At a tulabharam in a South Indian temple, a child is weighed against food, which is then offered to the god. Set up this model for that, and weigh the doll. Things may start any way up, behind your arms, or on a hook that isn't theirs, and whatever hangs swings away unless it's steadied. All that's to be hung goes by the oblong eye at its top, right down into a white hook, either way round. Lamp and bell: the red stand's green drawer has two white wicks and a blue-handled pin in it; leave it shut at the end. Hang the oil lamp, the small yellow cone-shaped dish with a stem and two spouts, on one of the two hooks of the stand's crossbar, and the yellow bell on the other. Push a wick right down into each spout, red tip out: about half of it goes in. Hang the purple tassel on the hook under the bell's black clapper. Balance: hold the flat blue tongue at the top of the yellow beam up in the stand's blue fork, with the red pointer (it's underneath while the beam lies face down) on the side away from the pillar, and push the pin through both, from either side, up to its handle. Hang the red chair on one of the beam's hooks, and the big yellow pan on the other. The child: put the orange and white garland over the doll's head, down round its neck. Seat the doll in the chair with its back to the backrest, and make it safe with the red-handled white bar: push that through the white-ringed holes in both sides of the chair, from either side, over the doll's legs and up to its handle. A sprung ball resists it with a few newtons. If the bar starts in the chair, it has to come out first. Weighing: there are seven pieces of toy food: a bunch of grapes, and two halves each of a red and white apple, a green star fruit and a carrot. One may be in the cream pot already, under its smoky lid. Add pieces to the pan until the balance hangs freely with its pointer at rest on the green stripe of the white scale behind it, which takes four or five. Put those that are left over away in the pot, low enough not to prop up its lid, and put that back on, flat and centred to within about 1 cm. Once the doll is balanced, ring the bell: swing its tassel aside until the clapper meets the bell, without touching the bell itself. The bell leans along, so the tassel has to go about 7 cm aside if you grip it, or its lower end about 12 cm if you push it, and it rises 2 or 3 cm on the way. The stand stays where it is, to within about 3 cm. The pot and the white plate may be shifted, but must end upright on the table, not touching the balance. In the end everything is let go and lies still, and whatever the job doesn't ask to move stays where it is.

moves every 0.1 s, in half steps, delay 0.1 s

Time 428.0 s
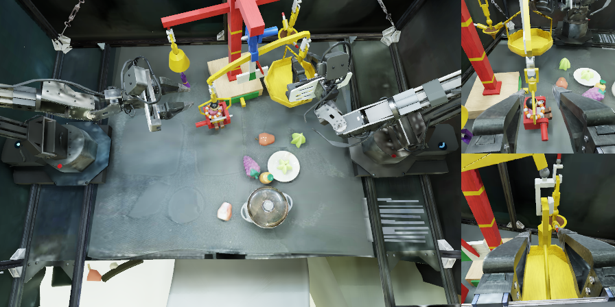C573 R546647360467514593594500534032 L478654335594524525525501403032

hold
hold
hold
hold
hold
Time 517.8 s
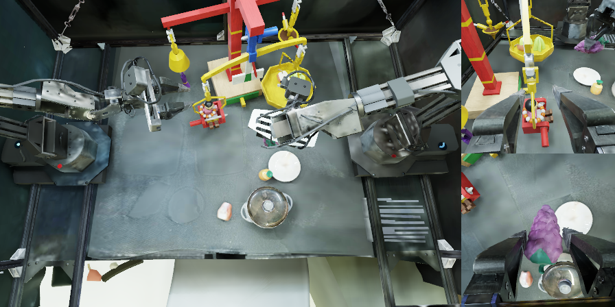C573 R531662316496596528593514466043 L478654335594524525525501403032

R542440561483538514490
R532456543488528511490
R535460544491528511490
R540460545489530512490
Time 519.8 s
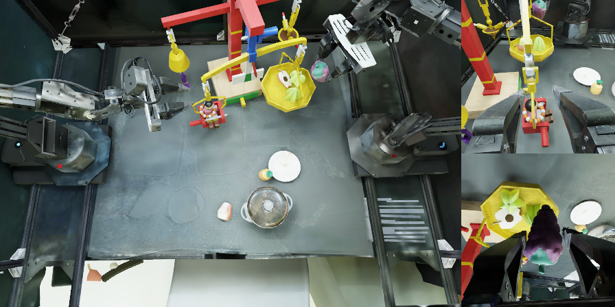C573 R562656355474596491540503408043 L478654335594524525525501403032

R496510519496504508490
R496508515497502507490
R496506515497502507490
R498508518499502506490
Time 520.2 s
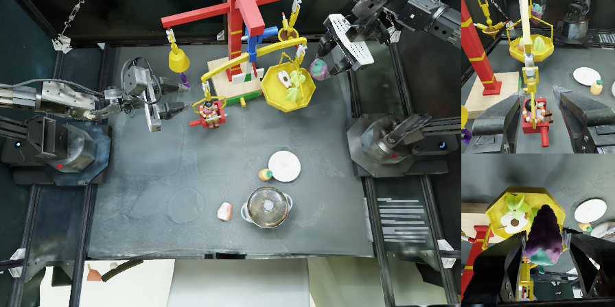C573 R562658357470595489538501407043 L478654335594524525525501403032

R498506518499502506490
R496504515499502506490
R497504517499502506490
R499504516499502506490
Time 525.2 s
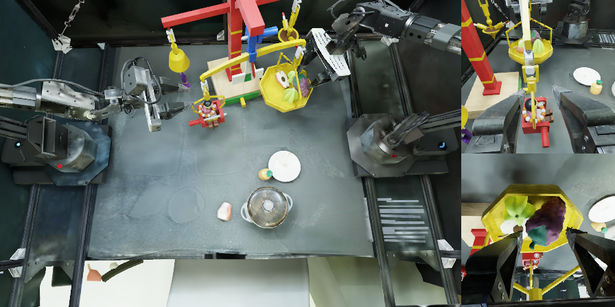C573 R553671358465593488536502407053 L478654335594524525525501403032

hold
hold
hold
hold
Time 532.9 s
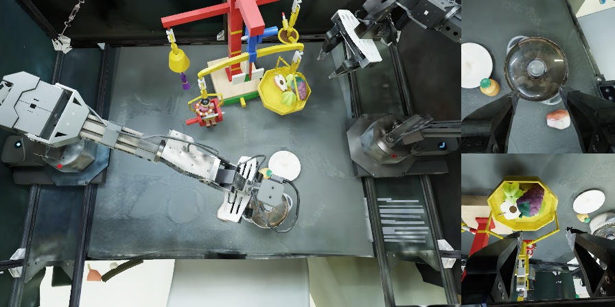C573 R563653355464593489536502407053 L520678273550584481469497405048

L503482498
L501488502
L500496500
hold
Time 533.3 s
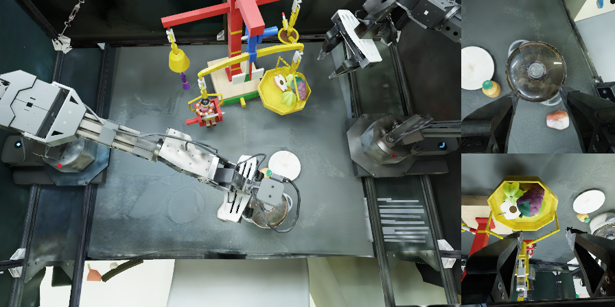C573 R563653355464593489536502407053 L520676273552583481469497405048

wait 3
L506510498
L513520494
L520534491
L523552491
L518552495
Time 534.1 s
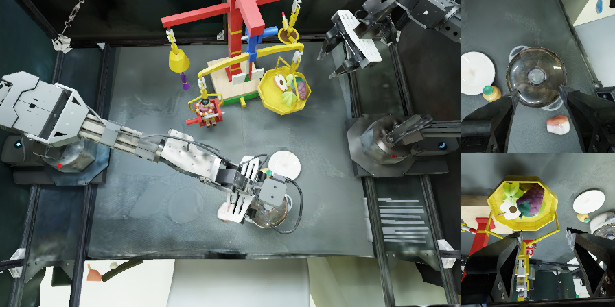C573 R563653355464593489536502407053 L523677272553582480469498405048

L515548494
L515544497
L512544497
L509540496
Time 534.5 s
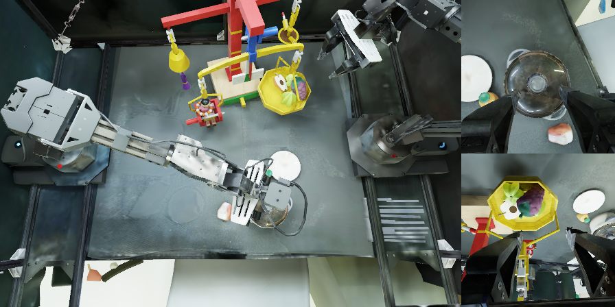C573 R563653355464593489536502407053 L526681271553582480469498405048

L505534497
L506534501
L508534502
L507538500
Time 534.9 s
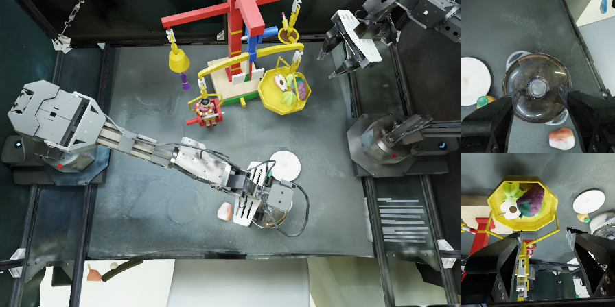C573 R563653355464593489536502407053 L527683270553582480468498405048

L504534499
L501530502
L501526502
L501522502
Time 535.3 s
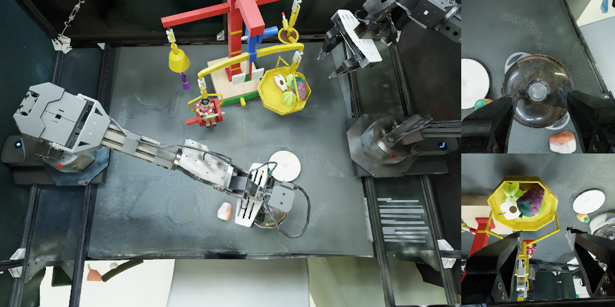C573 R563653355464593489536502407053 L528684270553582480468498405048

L499522503
L499524503502500506460
L499520503501500504460
L498512504499498503465
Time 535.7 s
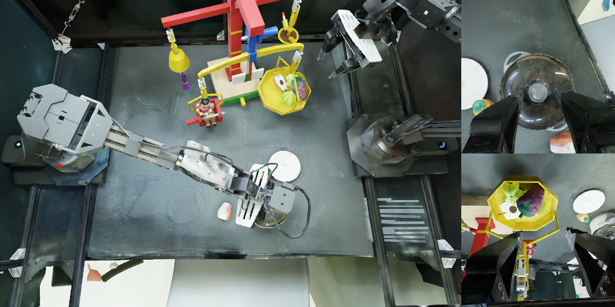C573 R563653355464593489536502407053 L528686270552583480468498405025

L498508504501498502476
L497508502501498502476
L499508503499498503476
L498508501
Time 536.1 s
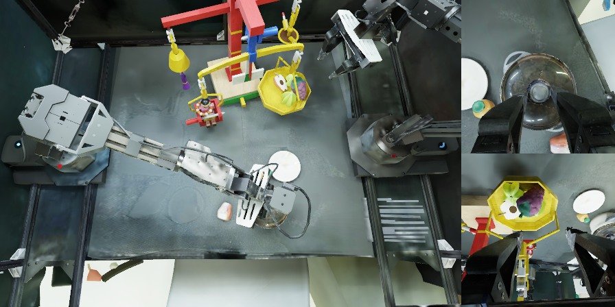C573 R563653355464593489536502407053 L529686270552583480468498405025

L497506502
L497506502
L498506504
L498506504
L499506503
L498506504
L498506504
L498506501
L497504502
L498506501
L498506501
L498506504
L498506501
L498506504
R495508479501500494500 L499486498
R490516454502502489500 L498466494500500500490
R485526432505500487500 L496444498
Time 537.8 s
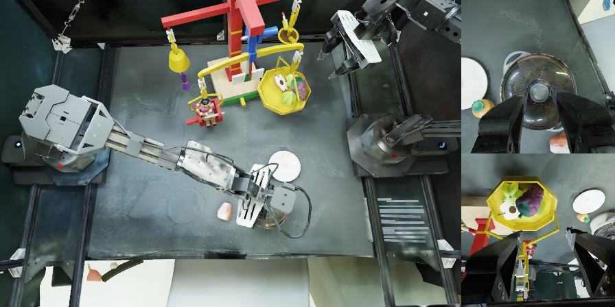C573 R562654353467594489534501406053 L528686270551584481469497405025

R484532424505498487500 L494426499
R488528440505498489500 L498418501498500494490
R485532440504496492500 L491402511498500489490
R484536438505496494500 L479394519498498489490
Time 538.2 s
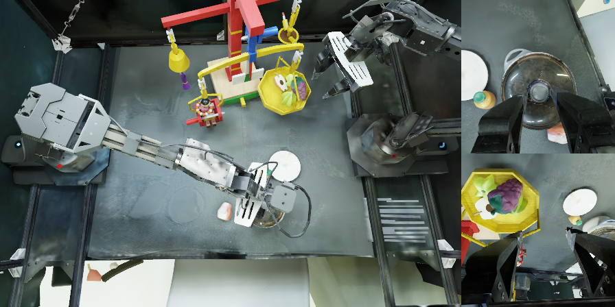C573 R559658341472596492534502406053 L525681271548586481469496405025

R478536433505494497500 L469396526499498491490
R477540431504492499500 L460404530500496493490
R477542431501492502500 L451408531499496496490
R477540434501490504500 L451414531
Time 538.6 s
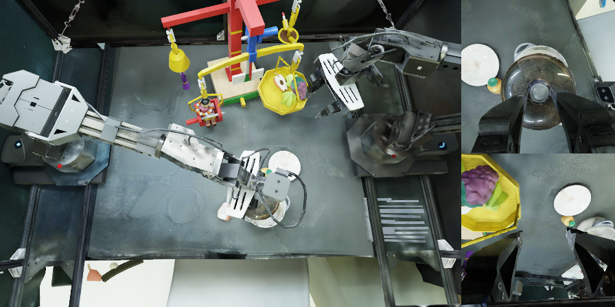C573 R554663328472596493538504408053 L519670276548586483472496404025

R475540435498490504500 L447418532499498496490
R473544436496488505500 L440424533501496494490
R474546438495488503500 L440426533501496494490
R473548436493488505500 L438430533
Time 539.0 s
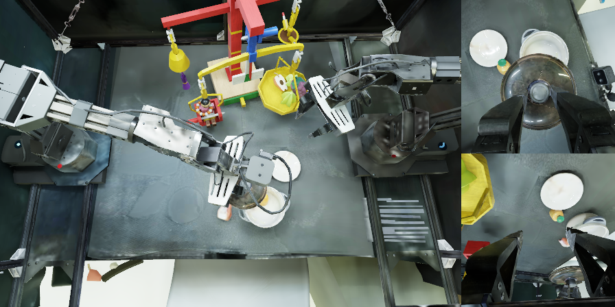C573 R548669317468594489544504410053 L509661282548586484474497403025

R472552437492488506500 L433436533501496497490
R473550439490490507500 L436440534
R471552447490492507500 L432448532502496496490
R470556453492492506500 L428452532503496498490
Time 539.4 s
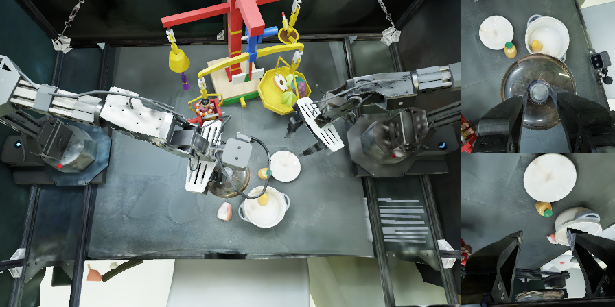C573 R542676306465592482550502413053 L498654287547587486477497403025

R472554459493494505500 L431456530
R472556470496496505500 L427462531502496499490
R475556478496498505500 L428466532
R479550487 L437472528502496499490
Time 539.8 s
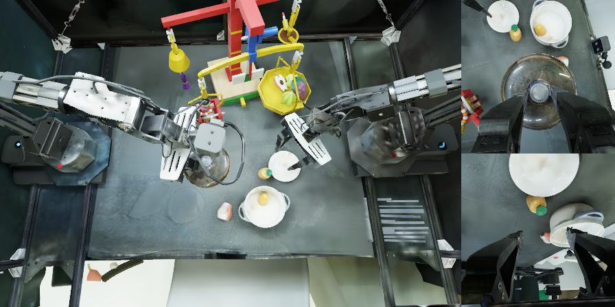C573 R536685300461589477553501415053 L485649293547588488480497402025

R484544494499502503500 L445478523
R489542498 L451484517502498499490
R491538501501502502500 L458486517
R498528501 L469488511
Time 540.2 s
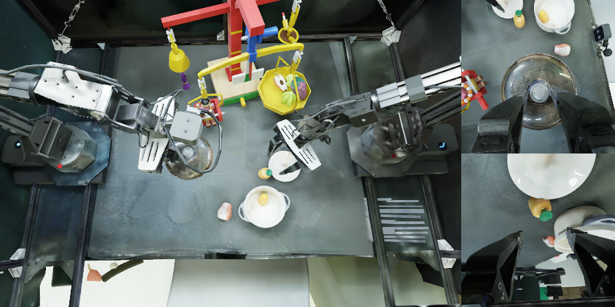C573 R532691299459588477552502414053 L477647296546588489482497402025

R503518501 L475490510501498497490
R508512502 L478492510
R510510500 L480494509
R510508500 L484494508
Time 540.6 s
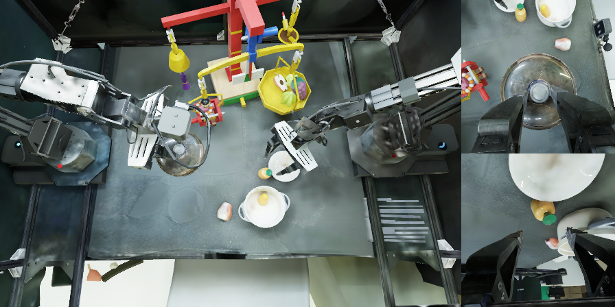C573 R531692299458588477551502414053 L473646298547588490483497401025

R510508500 L486494505
R510508500 L486494505502500499490
R507506500 L486494505
R504504499 L489494505
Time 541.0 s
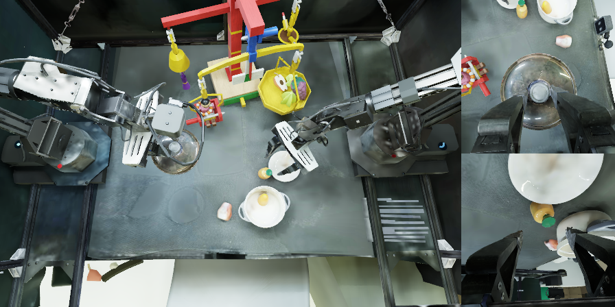C573 R532693299459588477551502414053 L470646299546588490483497401025

L491494504
L496496501
L498496501
hold
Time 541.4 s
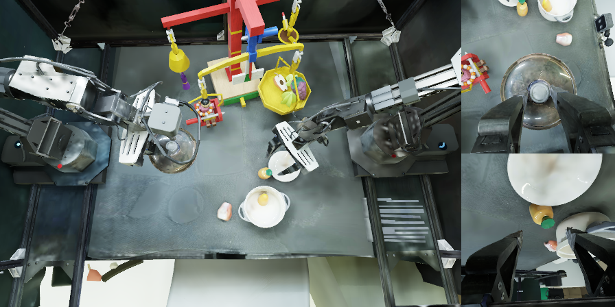C573 R532693299459588477552502414053 L469645299546588490484498401025

hold
L501496502
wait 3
R493510497
R488522493
R482532491
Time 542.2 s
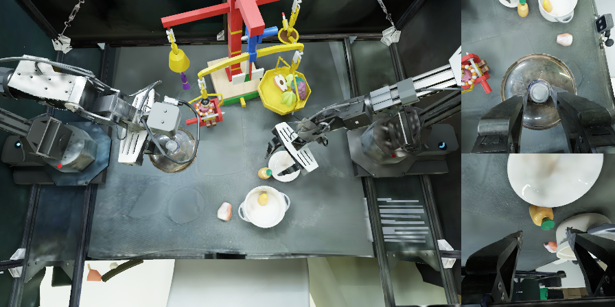C573 R532695299460589477552502415053 L469645299547588490483498401025

R480532489
R480524492
R478518493
R478512493
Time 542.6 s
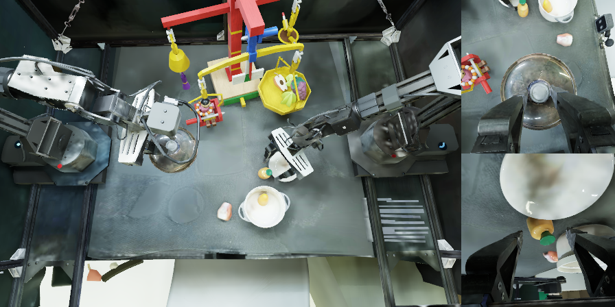C573 R531701298461589478552502415053 L469645299547588490483498401025

R477510494
R478506496
R481500496
R483500497
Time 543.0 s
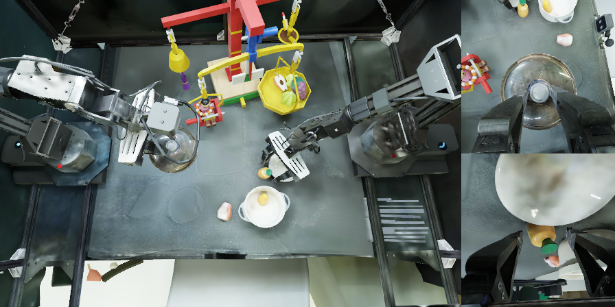C573 R529704297461589478552501415053 L469645299547588490483498401025

R483500497
R483502497
R481502496
R483498497
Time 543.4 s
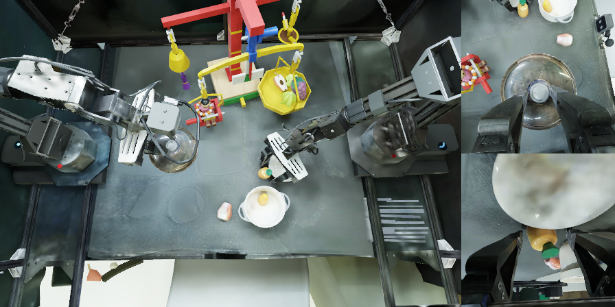C573 R529706296461589478552502415053 L469645299547588490483498401025

R486494497
R487492499
R487490499
R487490499499502506460
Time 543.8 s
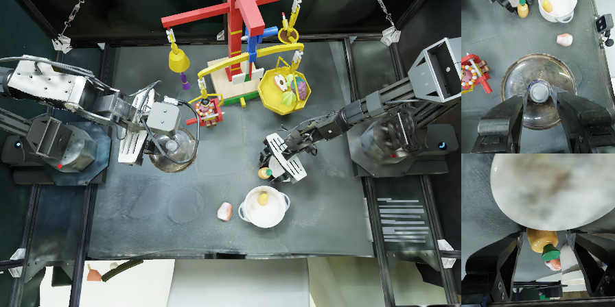C573 R528706296461589478552501415053 L469645299547588490483498401025

R487490499499500506460
R492492498499500503461
R496494501498500501468
R497496499500500500468
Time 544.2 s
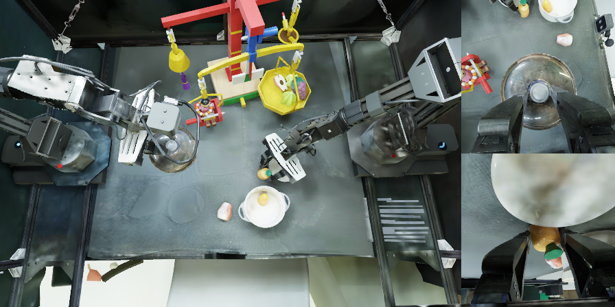C573 R527706296460589477552502415033 L469645299547588490483498401025

R497496499500502500468
hold
hold
hold
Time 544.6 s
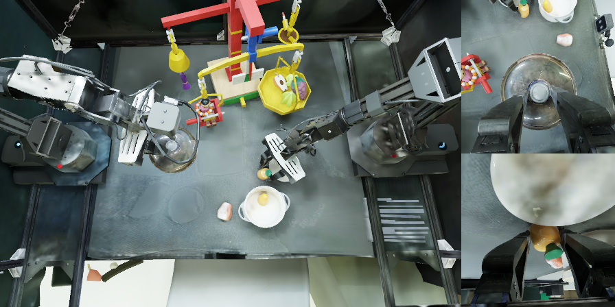C573 R527706296460589478552502414033 L469645299547588490483498401025

hold
R496484498
R494468495
R495444493500492500490
R500428493500484500490
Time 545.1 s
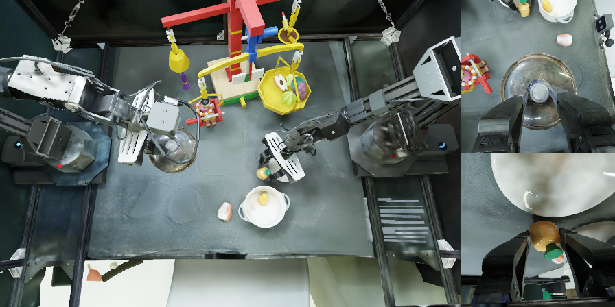C573 R526701295459588477551501414033 L469645299547588490483498401025

R503428491502470499490
R509440489502462499490
R512452489500458500490
R511460488498456501490
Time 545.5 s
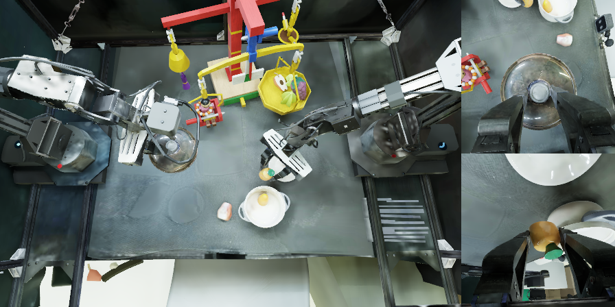C573 R528689292466589469569502428033 L469645299547588490483498401025

R508470483500456500490
R503474483500458500490
R502478482500458500490
R504484481502456499490
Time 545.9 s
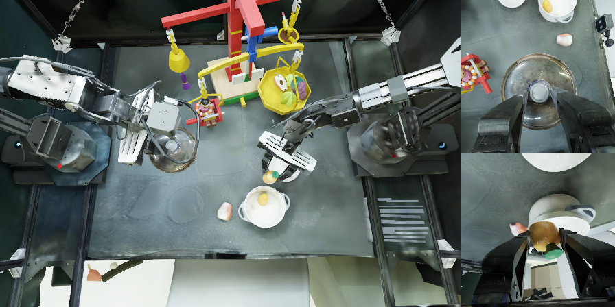C573 R529684287474588461587503450033 L469645299547588490483498401025

R504490481503456498490
R504494481503454498490
R504494481503454498490
R505496479502454496490
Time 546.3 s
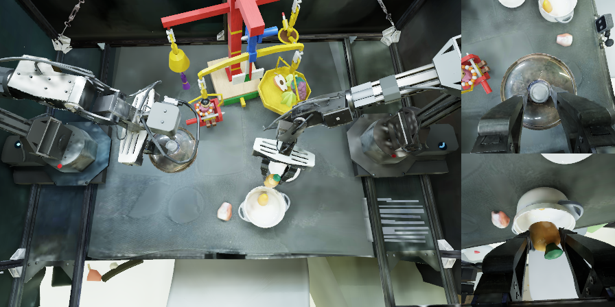C573 R530681284485589457597504476033 L469645299547588490483498401025

R506496481501454497490
R506498484501454497490
R505498487502454496490
R505500487502454496490
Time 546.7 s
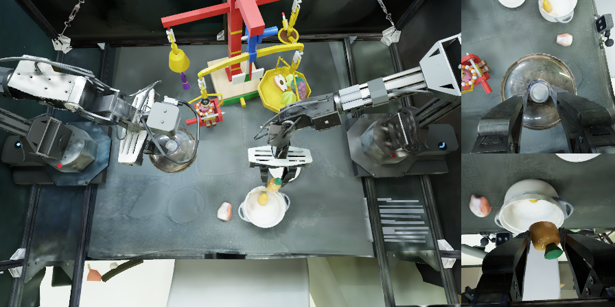C573 R531680281498590456600504504033 L469645299547588490483498401025

R505498487502454496490
R505500489502454496490
R505500489501454497490
R506500491499454496490
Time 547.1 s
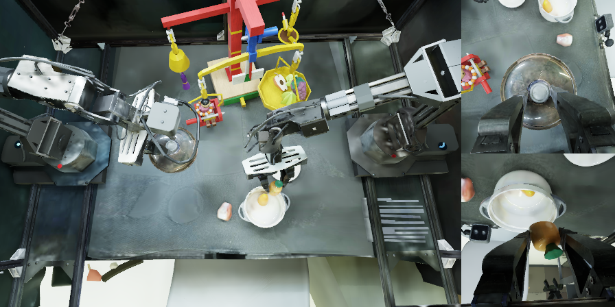C573 R532680279512590458595503532033 L469645299547588490483498401025

R504498492501454497490
R503498493499454496490
R503500493499452496490
R504500495499454496490
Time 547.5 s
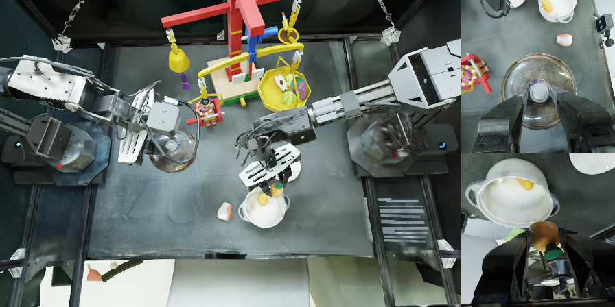C573 R533679277524590463582501557033 L469645299547588490483498401025

R504500495501454497490
R504500495499454496490
R504502495499454496490
R501500494499454496490
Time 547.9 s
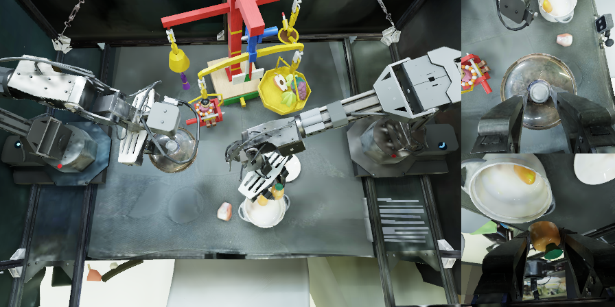C573 R534679276535589472562500578033 L469645299547588490483498401025

R502502492498454497490
R502504492498454497490
R502506489498454497490
R499506488499454498490
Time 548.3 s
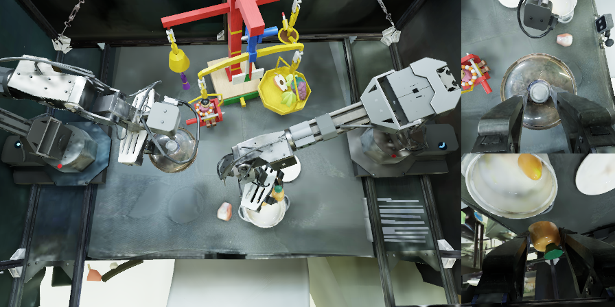C573 R535680275543588482538500593033 L469645299547588490483498401025

R500508486499454498490
R499508484499460498490
R499506488500470500490
R499504491498478501490
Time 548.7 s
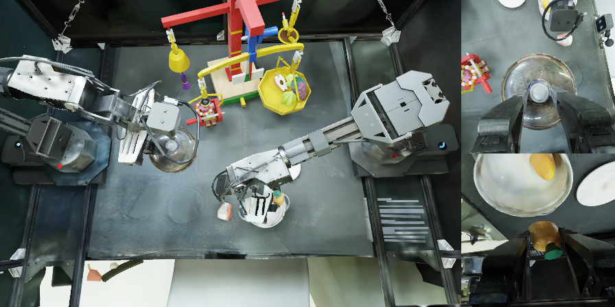C573 R535681273547588493514501599032 L469645299547588490483498401025

R497506492498480501490
R497506492498482501490
R498506489500482500490
R499504488500480500490
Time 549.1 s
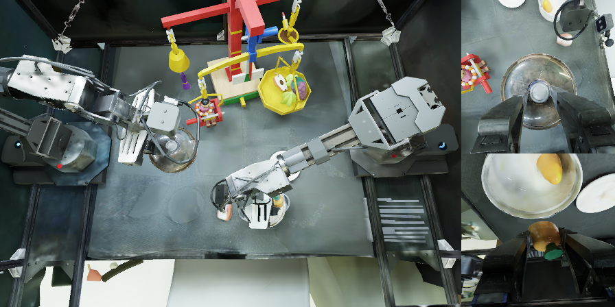C573 R535683271547588497503502600032 L469645299547588490483498401025

R500502493498488501490
hold
hold
hold
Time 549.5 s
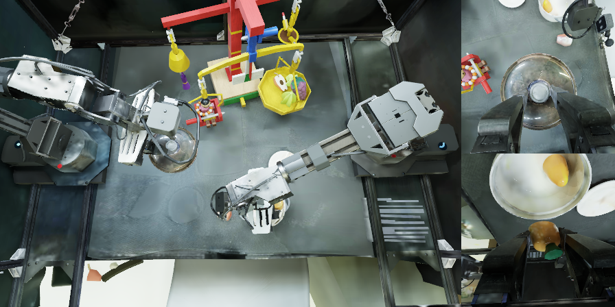C573 R535683270546589499498502600032 L469645299547588490483498401025

hold
R501512502
R500524500
R501542502
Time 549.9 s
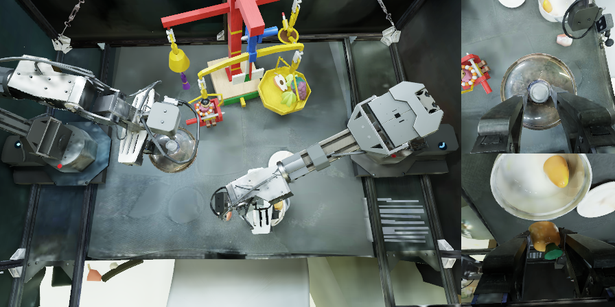C573 R534684270545589499497503600032 L469645299547588490483498401025

R504554502
R505556504
R503550505
R505540507
